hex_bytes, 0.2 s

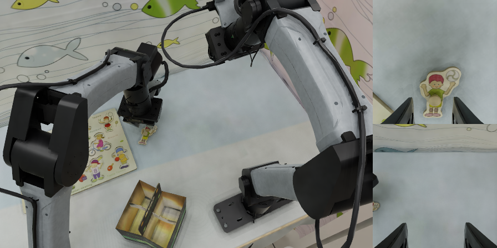R 80 451 479, -23 83 51, 91 0 41, 50. L -113 667 420, 0 100 5, 98 0 -18, 35. Camera 709, 0 85 53, 100 0 0

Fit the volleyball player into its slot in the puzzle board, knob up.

8008008008008008007E07CB80586B80B7BD819A2C
